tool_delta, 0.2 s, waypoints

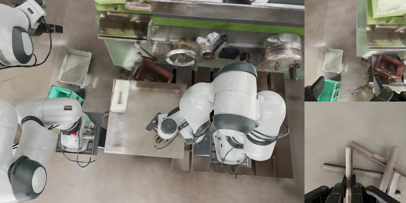R 82 1221 121, 0 100 0, 64 0 77, 12. L -434 779 528, 4 88 48, 100 0 -8, 89. Camera 1242, 1 97 26, 100 -1 0

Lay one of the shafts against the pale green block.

R500500496500500500488
